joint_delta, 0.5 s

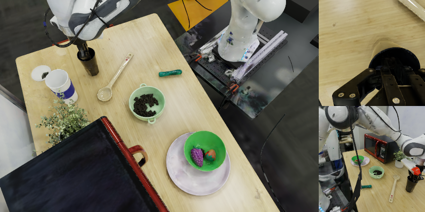R joints -9 37 -28 -91 20 123 -15, 582 -365 110, -2 1 -100, 50 87 0, 17. Camera 795 338 940, -30 -34 -89, -74 68 -1

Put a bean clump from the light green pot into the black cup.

R503491500480503524494483
